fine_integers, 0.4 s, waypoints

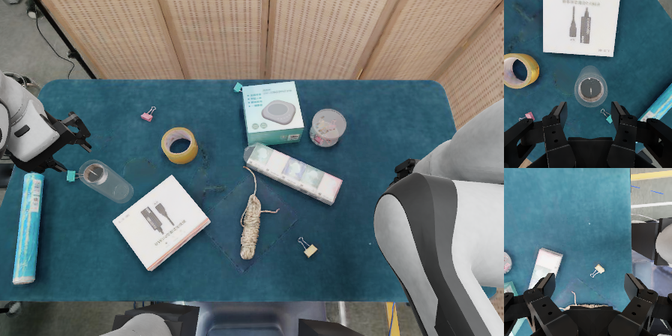R 321 -250 302, -3 -2 -100, -100 1 3, 85. L 380 410 269, 0 0 -100, -79 61 -1, 54. Camera 173 1 840, 36 4 -93, 11 -99 0
32066,-25016,30218,21859,-22103,-154,8490,38010,40966,26866,-13884,28160,-100,5379

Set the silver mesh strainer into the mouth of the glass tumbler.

32063,-25018,30215,21859,-22103,-155,8493,37615,40951,28258,-14040,28120,11,8493
